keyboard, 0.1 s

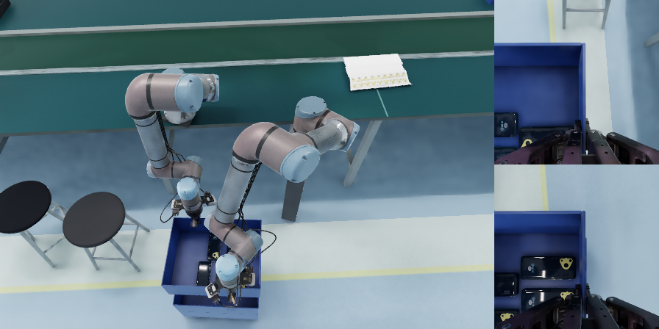R -80 1355 321, 1 100 0, -5 0 -100, 6. L -249 1354 623, 0 100 0, 5 0 100, 6. Camera 1144, -2 82 57, 100 2 0

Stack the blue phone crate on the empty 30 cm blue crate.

R> f4 s1 x6 L> f4 s1 x6
